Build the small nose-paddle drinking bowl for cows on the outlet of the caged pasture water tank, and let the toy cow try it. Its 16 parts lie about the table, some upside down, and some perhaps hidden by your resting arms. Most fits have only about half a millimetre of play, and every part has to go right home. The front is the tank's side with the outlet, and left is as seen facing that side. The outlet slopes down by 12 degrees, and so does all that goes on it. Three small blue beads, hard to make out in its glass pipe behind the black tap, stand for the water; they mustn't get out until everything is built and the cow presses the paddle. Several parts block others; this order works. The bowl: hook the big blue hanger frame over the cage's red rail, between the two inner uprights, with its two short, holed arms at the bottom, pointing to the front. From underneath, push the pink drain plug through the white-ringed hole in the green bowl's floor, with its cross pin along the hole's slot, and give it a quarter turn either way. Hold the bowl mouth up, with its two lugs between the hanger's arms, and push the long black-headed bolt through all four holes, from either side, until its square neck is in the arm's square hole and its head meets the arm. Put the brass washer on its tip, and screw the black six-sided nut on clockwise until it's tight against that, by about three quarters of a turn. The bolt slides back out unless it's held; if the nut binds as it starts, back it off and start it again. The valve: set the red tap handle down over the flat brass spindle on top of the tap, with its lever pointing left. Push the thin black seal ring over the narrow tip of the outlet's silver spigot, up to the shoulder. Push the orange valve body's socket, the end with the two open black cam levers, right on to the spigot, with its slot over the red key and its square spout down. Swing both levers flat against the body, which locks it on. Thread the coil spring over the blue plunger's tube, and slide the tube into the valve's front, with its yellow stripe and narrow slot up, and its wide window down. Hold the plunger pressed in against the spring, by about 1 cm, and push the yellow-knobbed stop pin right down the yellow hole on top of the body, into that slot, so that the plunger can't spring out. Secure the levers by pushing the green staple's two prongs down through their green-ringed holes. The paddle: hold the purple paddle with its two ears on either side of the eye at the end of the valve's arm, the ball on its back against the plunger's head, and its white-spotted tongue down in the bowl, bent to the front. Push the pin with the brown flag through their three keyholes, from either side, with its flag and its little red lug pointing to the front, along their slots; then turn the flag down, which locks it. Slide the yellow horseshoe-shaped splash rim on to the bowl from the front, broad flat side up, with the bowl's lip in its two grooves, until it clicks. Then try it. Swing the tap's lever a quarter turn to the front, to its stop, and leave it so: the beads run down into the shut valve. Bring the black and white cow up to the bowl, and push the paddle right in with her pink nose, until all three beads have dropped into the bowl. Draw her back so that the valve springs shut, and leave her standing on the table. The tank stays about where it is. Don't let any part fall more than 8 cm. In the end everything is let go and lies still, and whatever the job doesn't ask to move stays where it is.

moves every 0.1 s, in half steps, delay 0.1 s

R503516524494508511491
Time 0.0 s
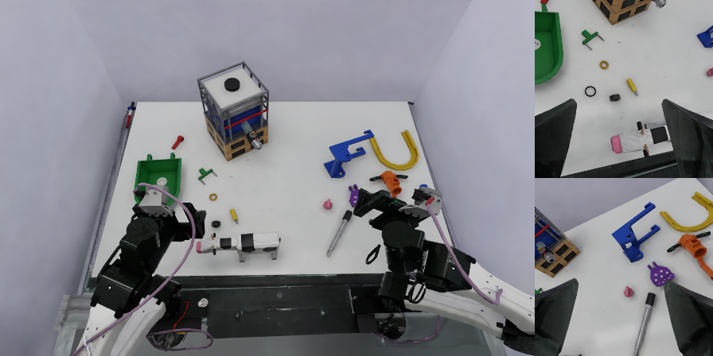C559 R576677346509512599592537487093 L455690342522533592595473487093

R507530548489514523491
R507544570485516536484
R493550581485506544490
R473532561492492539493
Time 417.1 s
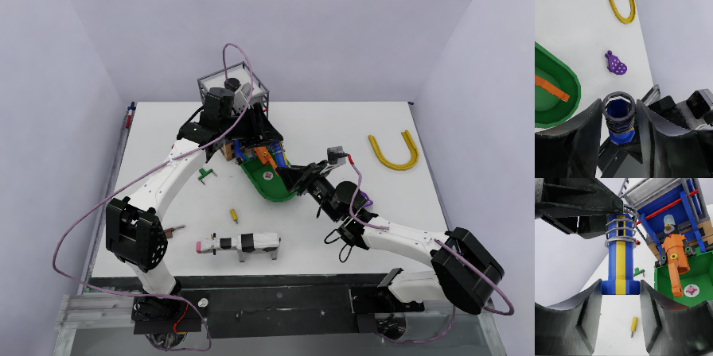C559 R518683372439489578560558555038 L514675388579542544557423472035

L508512482
L507510486
L507512486
L508510488
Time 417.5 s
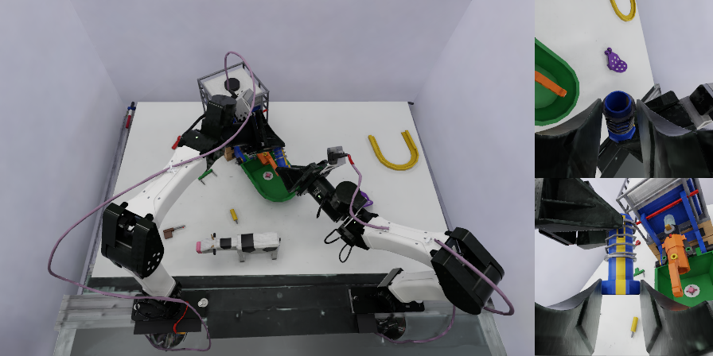C559 R518683372439489578560558555038 L515677385579542545557423472035

L508510488
L506510490
L505506495
L504504499
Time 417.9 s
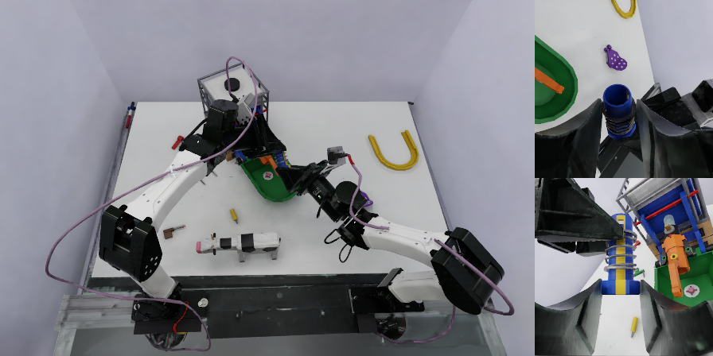C559 R518683372439489578560558555038 L516678383579542545557423472035

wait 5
L499500504
L495498507
L497498507500500500522
L497498507500500500522
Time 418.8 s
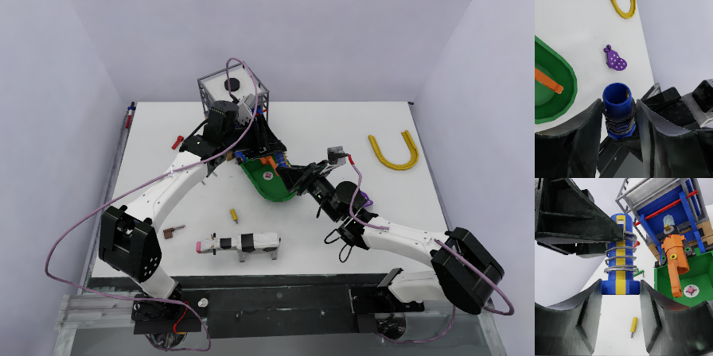C559 R518683372439489579560558555038 L516678383579542545557423472035

L497498507500500500521
L497498507
L497498507
L497498505
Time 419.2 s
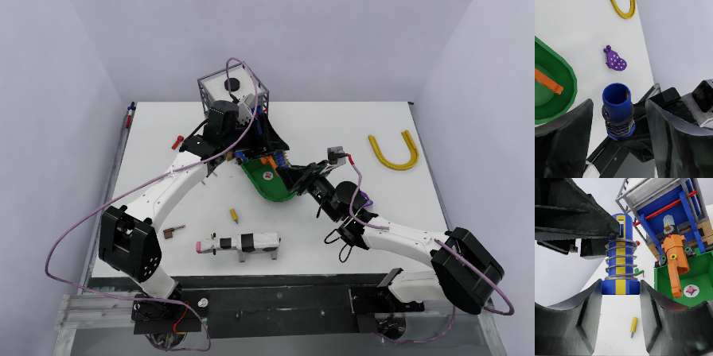C559 R518683372439489579560558555038 L516678383579542545557423472056

L499498504
L491494498
L484492491
L472492484
L465488479
